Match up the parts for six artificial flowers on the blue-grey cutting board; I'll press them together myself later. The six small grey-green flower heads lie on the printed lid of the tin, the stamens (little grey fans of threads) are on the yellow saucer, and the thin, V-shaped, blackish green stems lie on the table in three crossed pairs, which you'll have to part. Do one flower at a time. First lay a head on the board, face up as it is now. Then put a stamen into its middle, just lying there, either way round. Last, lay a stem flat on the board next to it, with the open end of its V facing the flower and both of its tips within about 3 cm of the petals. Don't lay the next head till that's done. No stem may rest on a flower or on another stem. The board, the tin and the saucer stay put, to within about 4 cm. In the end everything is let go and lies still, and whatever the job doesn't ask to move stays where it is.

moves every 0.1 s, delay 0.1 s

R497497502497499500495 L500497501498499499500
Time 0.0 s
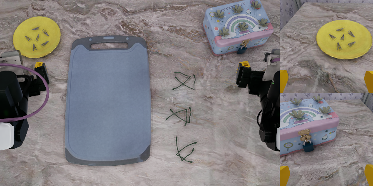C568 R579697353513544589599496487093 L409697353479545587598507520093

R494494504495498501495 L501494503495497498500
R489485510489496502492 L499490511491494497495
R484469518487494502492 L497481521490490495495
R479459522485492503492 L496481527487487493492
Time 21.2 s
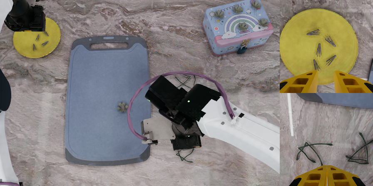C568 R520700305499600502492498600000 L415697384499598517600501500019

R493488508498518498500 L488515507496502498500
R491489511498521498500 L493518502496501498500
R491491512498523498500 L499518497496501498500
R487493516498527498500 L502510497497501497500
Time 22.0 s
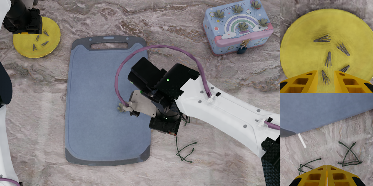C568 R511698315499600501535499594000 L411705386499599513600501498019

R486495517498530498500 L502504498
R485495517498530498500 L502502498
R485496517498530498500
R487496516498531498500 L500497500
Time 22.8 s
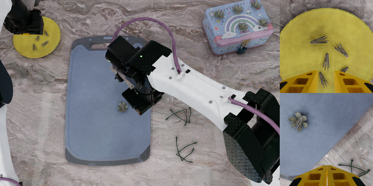C568 R498698327498600501579501562000 L412706387501599513600499497019

R489502516497530498500 L499500498
R491505514497530498500 L499501497
R493507511497528498500 L500501498
R496506507497523497500
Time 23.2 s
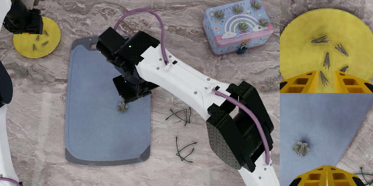C568 R492700333498600501592502538000 L412705387501599513600499498019

R498506505498519498500
R499506503498517498500
R500506503498515498500
R499507504499513498500
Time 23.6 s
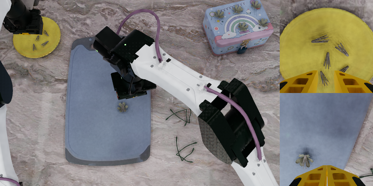C568 R490703334498600500598501522000 L412706386501599513600499498019

R499505504499511499500
R500505503500511499500
R499505504500511499500
R499505504500509499500
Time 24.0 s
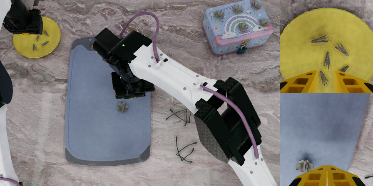C568 R490705334499600499599501512000 L412706386501599513600499498019

R499505504500506499500
R499503504501504500500
R499500505501503500500
R499500505
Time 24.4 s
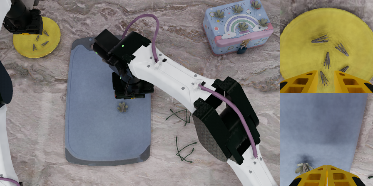C568 R490707334500600498600500507000 L412706386501599513600499498019

R499500504
R499500504
R498499504
R498499503
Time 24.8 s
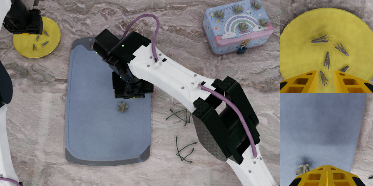C568 R490707334500600498600500506000 L412706386501599513600499498019

hold
hold
hold
R501491499
R501483499500499500500
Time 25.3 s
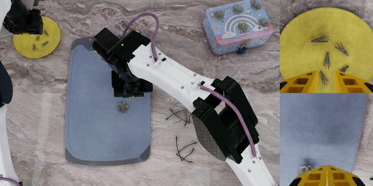C568 R489706335499600499600501505000 L412706386501599512600499498019

R504478496500492499500
R509478492499485498500
R515480485498478497516
R518478482499473498516
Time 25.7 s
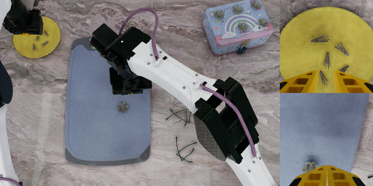C568 R489703336498600500599502511003 L412706386501599512600499498019

R521477479500471499510
R523475476500470499500
R520476478502469501500
R517479479502468502500
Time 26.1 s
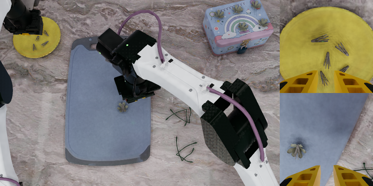C568 R494702330502600497594499534016 L412706386501599512600499498019

R516483479503467503500
R514485481503467503500
R513486482504467504500
R512486483504467504500
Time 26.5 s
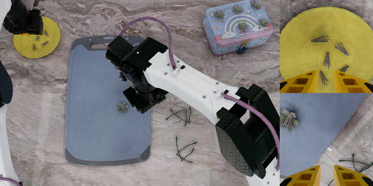C568 R501700324504600495581500558016 L412706386501599512600499498019

R513487482504467504500
R513488482504467504500
R513489482504467504500
R513489483504468504500
